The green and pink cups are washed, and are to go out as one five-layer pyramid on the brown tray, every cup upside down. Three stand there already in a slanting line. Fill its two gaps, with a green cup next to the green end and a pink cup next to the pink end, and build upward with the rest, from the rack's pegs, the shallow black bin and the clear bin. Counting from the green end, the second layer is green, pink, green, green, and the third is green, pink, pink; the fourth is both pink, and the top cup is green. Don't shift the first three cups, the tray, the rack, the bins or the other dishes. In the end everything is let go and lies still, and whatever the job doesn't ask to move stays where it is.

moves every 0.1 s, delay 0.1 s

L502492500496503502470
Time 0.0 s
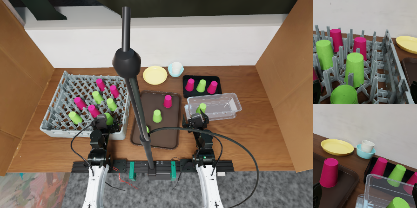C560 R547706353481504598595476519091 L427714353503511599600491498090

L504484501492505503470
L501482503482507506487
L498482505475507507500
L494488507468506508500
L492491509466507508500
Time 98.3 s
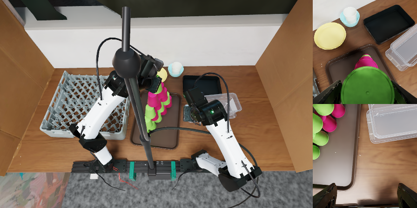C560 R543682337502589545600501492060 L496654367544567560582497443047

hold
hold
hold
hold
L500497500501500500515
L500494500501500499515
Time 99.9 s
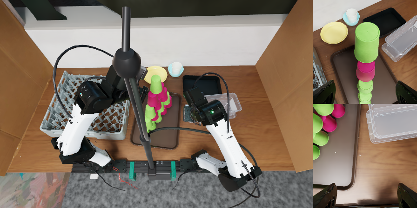C560 R543682337502589545600501492060 L483642348546564561581496442061

L495505496
L495505496
L495505495
L495505495
L496503496
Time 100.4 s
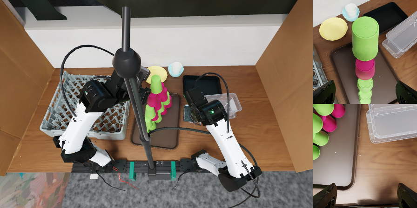C560 R543682337502589545600501492060 L483644348545566560581497442061

L496501498
L498501499
hold
hold
hold
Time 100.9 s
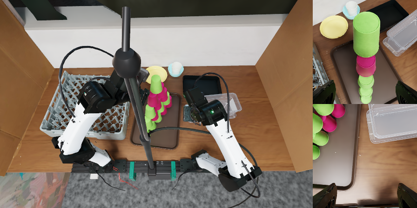C560 R543682337502589545600501492060 L482645347544567560582498442061

hold
hold
hold
hold
hold
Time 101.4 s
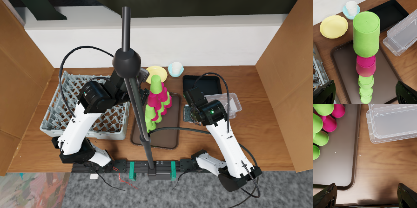C560 R543682337502589545600501492060 L482645347544567560582498442061

hold
hold
hold
hold
hold
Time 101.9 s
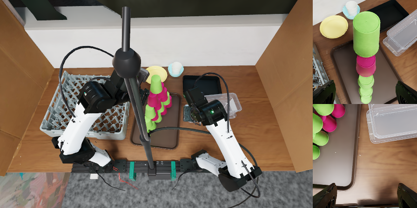C560 R543682337502589545600501492060 L482645347544567560582498442061

hold
hold
hold
hold
hold
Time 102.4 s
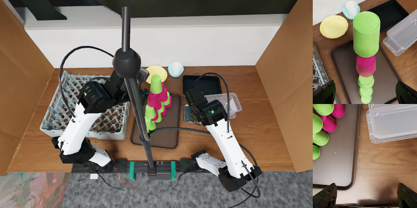C560 R543682337502589545600501492060 L482645347544567560582498442061

done
